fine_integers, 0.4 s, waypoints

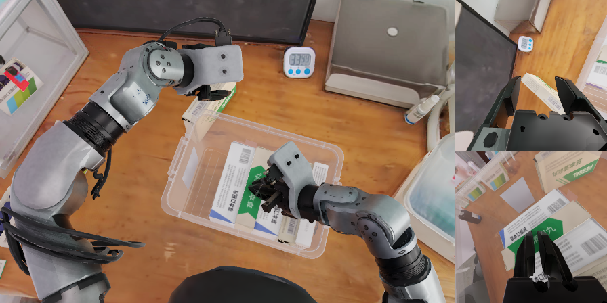R 267 17 114, 18 75 -64, 77 -51 -38, 6. L 423 110 195, 49 -49 -72, -87 -28 -40, 53. Camera 111 31 722, 32 8 -94, 23 -97 0
26677,1715,11395,-21606,-9351,-6660,617,42289,11031,19472,21860,-18506,11419,5252

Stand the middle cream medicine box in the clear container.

26597,1604,11212,-21753,-9307,-6421,596,45596,12951,15798,25196,-9969,11782,5290
